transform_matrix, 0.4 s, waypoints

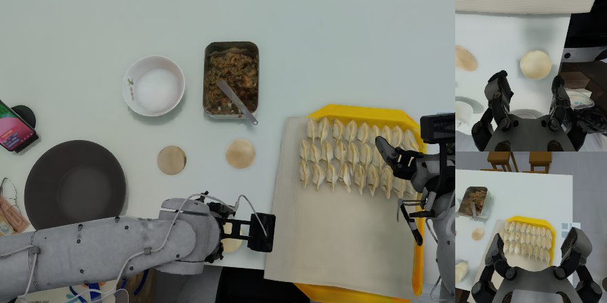R 460 -230 211, 82 15 -55, 17 -99 -3, 120. L 263 106 66, -1 -14 -99, -100 4 1, 83. Camera 305 23 859, 16 10 -98, 7 -99 -9
right matrix: 0.549 0.166 0.819 0.460 0.068 -0.986 0.154 -0.230 0.833 -0.029 -0.552 0.211; gripper: 0.120
left matrix: -0.041 -0.999 -0.011 0.263 -0.990 0.042 -0.138 0.106 0.138 0.005 -0.990 0.066; gripper: 0.083

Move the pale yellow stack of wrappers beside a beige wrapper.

left matrix: -0.234 -0.972 -0.032 0.259 -0.962 0.237 -0.133 0.102 0.137 0.000 -0.991 0.066; gripper: 0.087
